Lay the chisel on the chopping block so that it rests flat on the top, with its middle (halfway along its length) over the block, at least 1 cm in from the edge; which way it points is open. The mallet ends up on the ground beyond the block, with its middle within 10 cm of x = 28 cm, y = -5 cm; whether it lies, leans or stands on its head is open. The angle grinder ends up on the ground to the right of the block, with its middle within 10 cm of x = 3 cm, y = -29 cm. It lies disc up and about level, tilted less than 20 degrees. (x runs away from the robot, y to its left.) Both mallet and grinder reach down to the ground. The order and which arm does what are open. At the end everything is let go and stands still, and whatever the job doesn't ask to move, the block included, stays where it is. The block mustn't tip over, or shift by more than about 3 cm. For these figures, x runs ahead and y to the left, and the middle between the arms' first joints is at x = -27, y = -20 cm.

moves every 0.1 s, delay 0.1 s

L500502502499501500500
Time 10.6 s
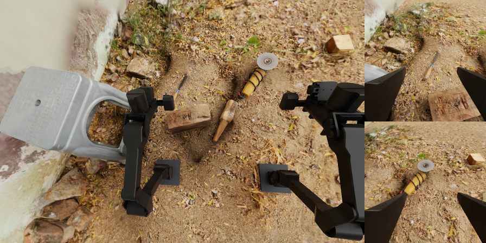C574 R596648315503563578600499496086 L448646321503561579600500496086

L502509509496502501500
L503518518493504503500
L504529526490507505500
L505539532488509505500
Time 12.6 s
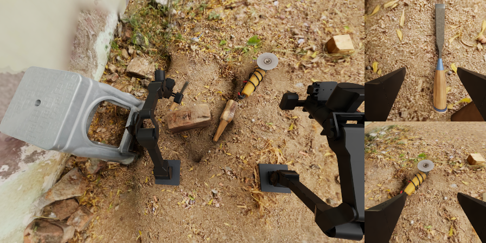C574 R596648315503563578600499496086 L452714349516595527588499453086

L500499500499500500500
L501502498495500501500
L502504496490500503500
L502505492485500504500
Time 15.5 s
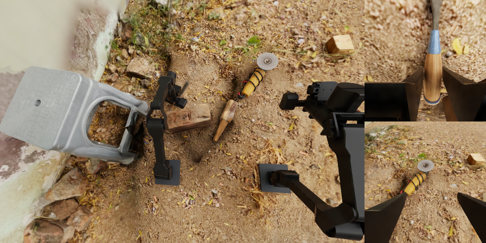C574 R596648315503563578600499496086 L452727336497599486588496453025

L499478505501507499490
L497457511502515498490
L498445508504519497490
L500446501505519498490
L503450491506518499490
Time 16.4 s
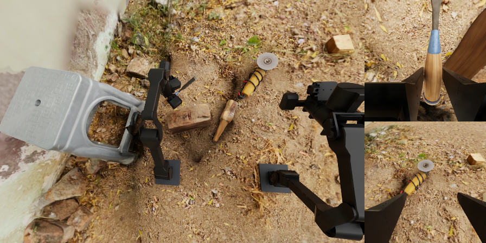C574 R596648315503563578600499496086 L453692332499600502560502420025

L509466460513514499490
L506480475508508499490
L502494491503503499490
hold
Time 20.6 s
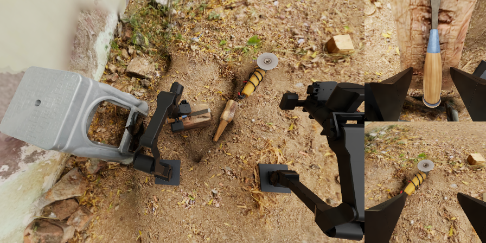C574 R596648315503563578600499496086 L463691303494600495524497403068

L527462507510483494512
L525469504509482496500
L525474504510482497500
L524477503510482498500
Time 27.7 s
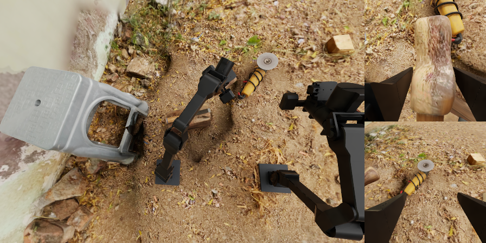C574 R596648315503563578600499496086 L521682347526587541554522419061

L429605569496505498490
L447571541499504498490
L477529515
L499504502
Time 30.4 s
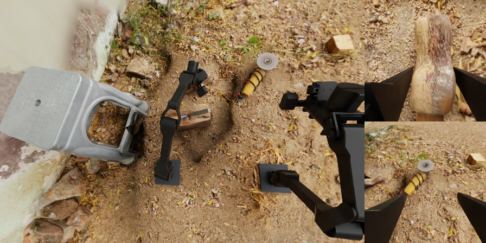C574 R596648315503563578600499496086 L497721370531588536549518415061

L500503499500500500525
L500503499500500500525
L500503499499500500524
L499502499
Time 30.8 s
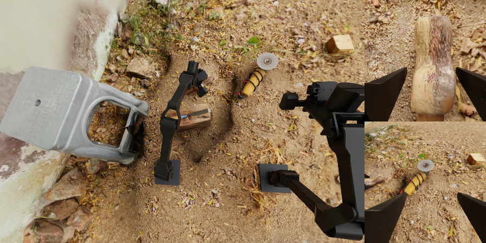C574 R596648315503563578600499496086 L497721370531588537549518415085

hold
L500503500
hold
hold
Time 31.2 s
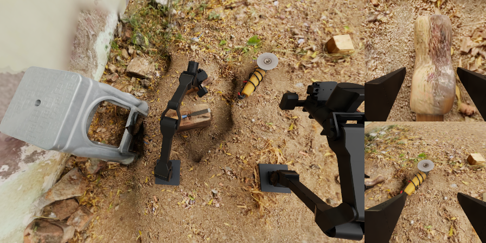C574 R596648315503563578600499496086 L497721370531588536549518415086

hold
L495479494
L492457489
L490444488
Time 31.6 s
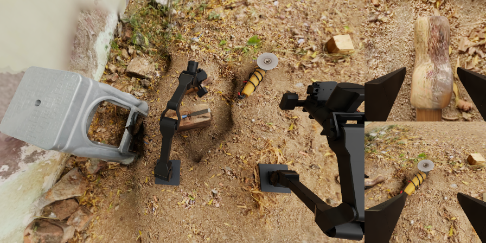C574 R596648315503563578600499496086 L496717369531588536549517415086

L490444488
L494468493
L498489497
hold
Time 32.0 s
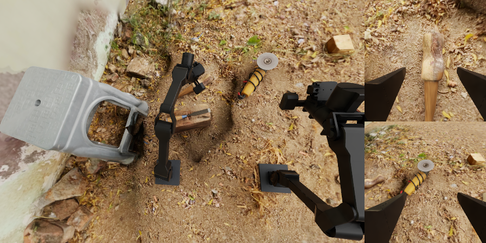C574 R596648315503563578600499496086 L493699366531588537550518415086

hold
hold
hold
R500501503
R500503511498503502500
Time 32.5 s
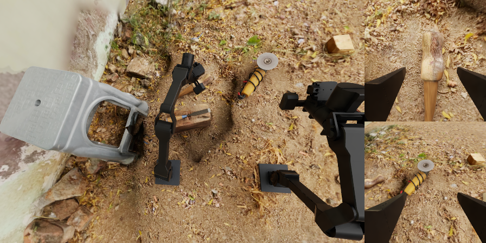C574 R596648315503563577600499496086 L493700365531588536550518415086

R500507521496506504500
R499512532495509505500
R497519540494511506500
R496525547494512506500
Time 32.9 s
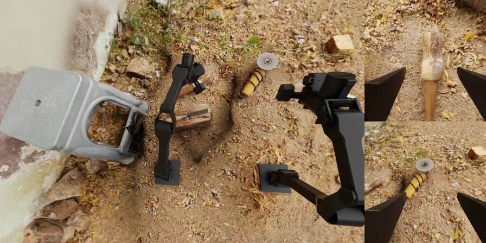C574 R596652324507568573599504488086 L493700365531588536549518415086

R494532550494514506500
R491539552494515506500
R488546551494516505500
R487550548494516504500
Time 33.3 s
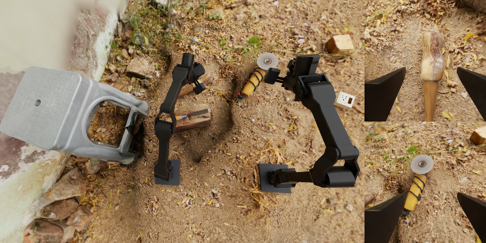C574 R592667344515575564594509468086 L493700365531588536549518415086

R486553543495515503500
R485553537497514502500
R486551530497512501500
R488543523498510501500
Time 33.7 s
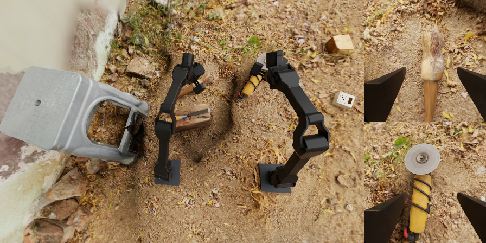C574 R586690359525580555586508449086 L493700365531588536549518415086

R491532516499508501500
R494520508500505500500
R498507503
hold
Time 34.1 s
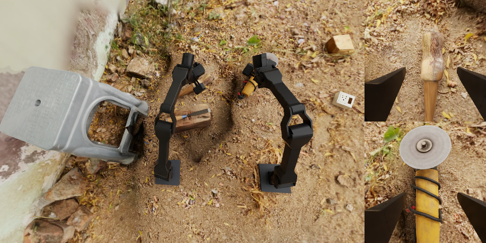C574 R583702364529581551580508441086 L493700365531588536549518415086

hold
hold
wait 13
R501506503499500500500
R501511505498500500500
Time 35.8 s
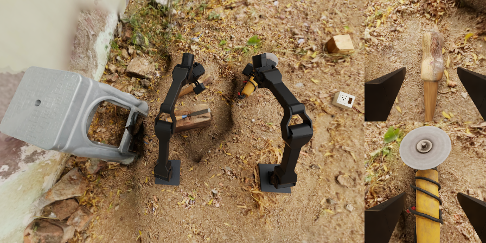C574 R583702364530581551580508441086 L493700365531588536549518415086

R500513507497499499500
R501513506
R501513506498499500500
R501514507497500500500
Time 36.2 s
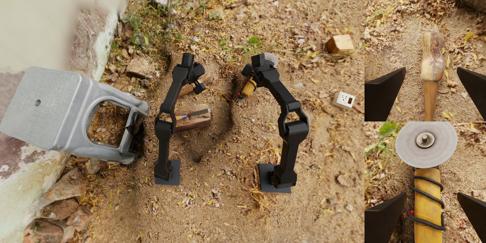C574 R584707366530582549581505441086 L493700365531588536549518415086

R500510505
R501508505498500500500
R501511505498499499500
R502513506498500499500
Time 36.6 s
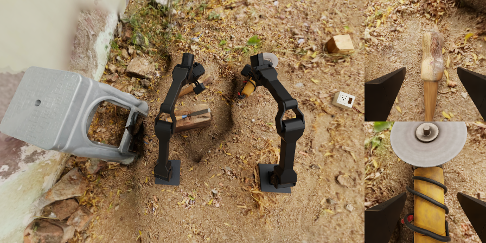C574 R584712368530584546581503441086 L493700365531588536549518415086

R502513506497500500500
R502513506
R501513506498500499500
R501511505498500499500
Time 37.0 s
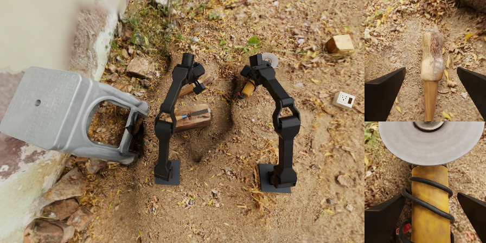C574 R585717370531585543581501441086 L493700365531588536549518415086

R501504503499500500460
R500499501500500500460
R499498500500500500460
R500499500500500500460
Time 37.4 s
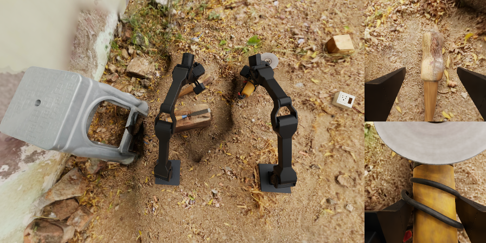C574 R585719372530585542581500441057 L493700365531588536549518415086

R500499500500500500460
R501500500500500500460
R496484488500496500490
R491470477500492499490
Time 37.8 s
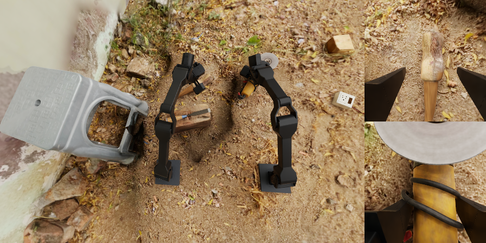C574 R585719371530586542581500442056 L493700365531588536549518415086

R486464470501487499490
R482458471505485500490
R481459471506483501490
R483462471505483501490
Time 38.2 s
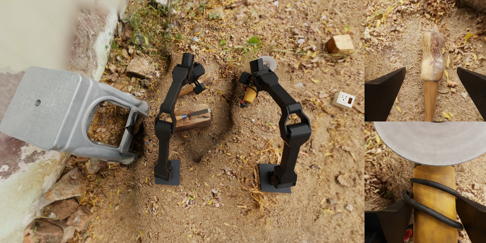C574 R580709358522587545590499457056 L493700365531588536549518415086

R489474484504490501490
R496486497503497500490
R499489504504501500490
R501489504503501500490
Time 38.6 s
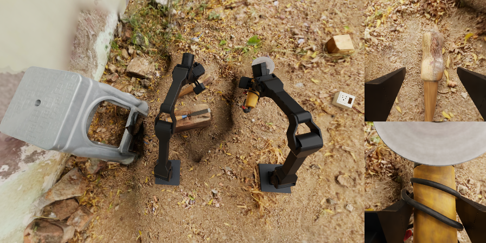C574 R576704351516586548595500469056 L493700365531588536549518415086

R500490504503500501490
R499489505504500501490
R499492503
R500496501
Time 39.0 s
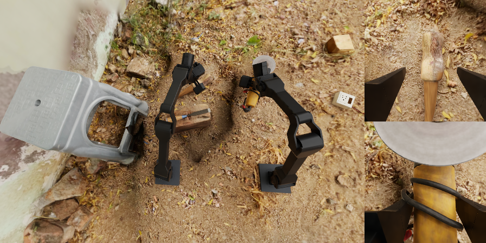C574 R576702352516585550595501468056 L493700365531588536549518415086

hold
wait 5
R495502496
R481506483498499501490
R465512466497499501490
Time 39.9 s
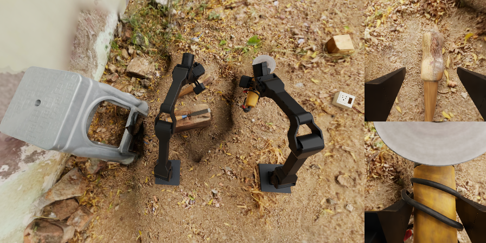C574 R575701351516585550595501468056 L493700365531588536549518415086

R454517450496499502490
R453521438495499501490
R459523432496499500490
R468522431497499500490
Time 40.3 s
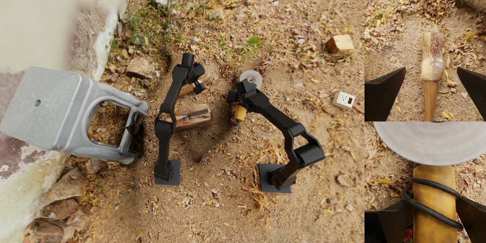C574 R558707330514588546595501470056 L493700365531588536549518415086

R478519437497499500490
R487516450
R494510470
R499505488
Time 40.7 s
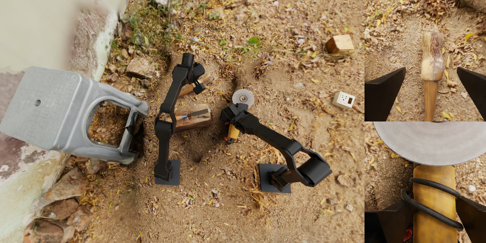C574 R549713308513589544596500471056 L493700365531588536549518415086

R501501498
R502501500
R502502499
hold
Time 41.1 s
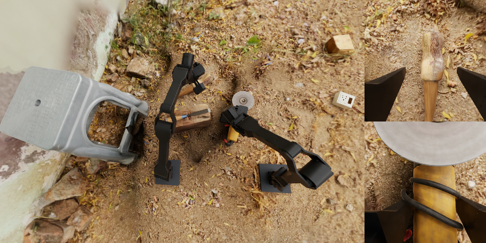C574 R549713306514588545596500471056 L493700365531588536549518415086

hold
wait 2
R500502500
R500504500
R500505500
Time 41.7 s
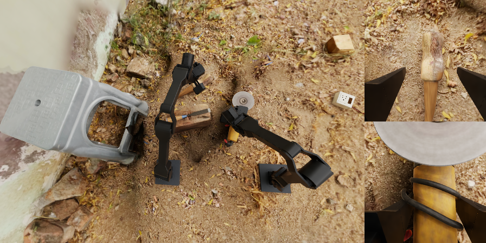C574 R549714306514588544596500471056 L493700365531588536549518415086

R500505500
R500505499
R500505500
R501506500
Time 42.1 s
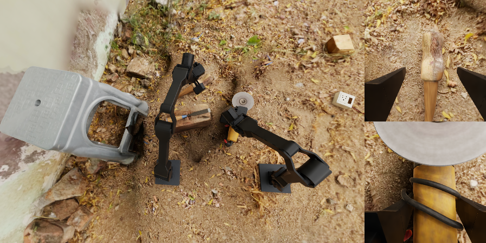C574 R549715306514588544596500471056 L493700365531588536549518415086

R501506499
R501505499
R500505499
R500505500
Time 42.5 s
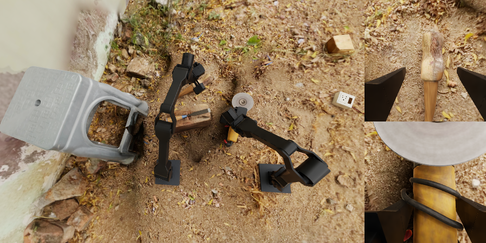C574 R550717306514588544596500471056 L493700365531588536549518415086

R500505500
R501505500
R500505499
R501506499
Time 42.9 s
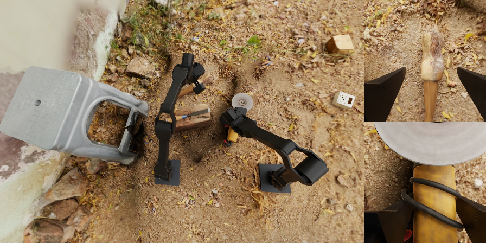C574 R550719306514588545596500471056 L493700365531588536549518415086

R501506499
R501507499
R501508499
R500500500500500500490
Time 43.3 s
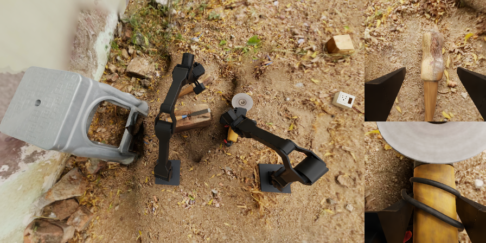C574 R550719306514588546596500471056 L493700365531588536549518415086

R500500500
R499502499
R500502498
R500502498
R500502498499500500532
R501502498499500500532
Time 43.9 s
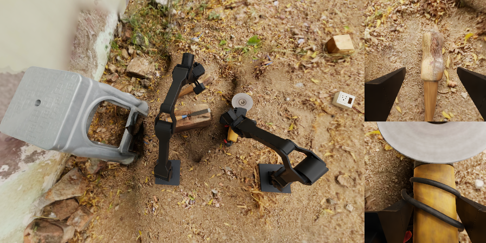C574 R550719306514588546596500471056 L493700365531588536549518415086

R500502499500500500530
R501505497499499500509
R502504497
R501503498
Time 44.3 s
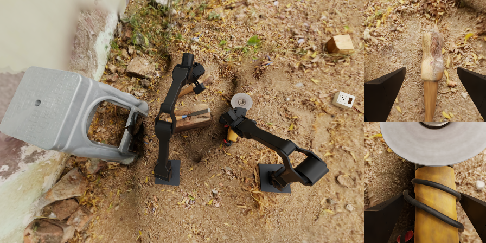C574 R549719307513587548596501471087 L493700365531588536549518415086

hold
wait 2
R499478494
R500457489
R495445485499500501500
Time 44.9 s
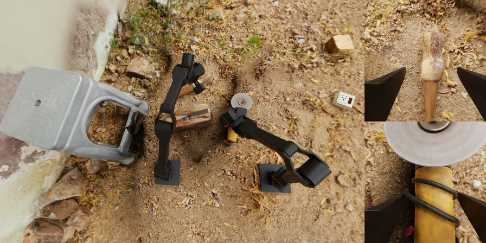C574 R549714305513587547596501471086 L493700365531588536549518415086

R493447482
R495468489
R499490496
hold
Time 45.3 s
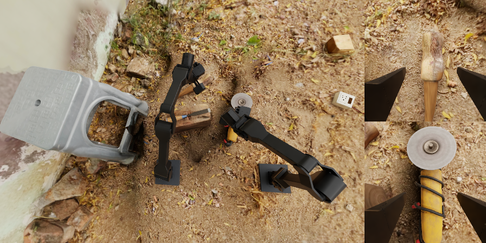C574 R547697300513588546596502471086 L493700365531588536549518415086

hold
hold
hold
hold
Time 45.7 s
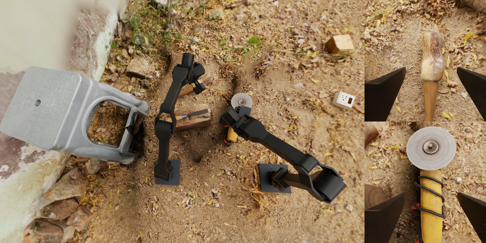C574 R547697300513588546596502470086 L493700365531588536549518415086

hold
hold
hold
hold
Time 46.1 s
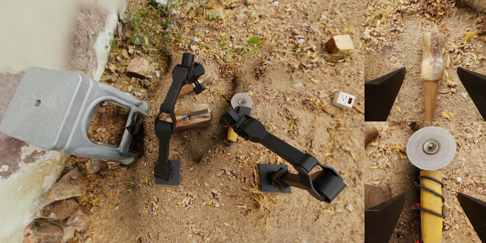C574 R547697300513588546596501471086 L493700365531588536549518415086

hold
hold
hold
hold
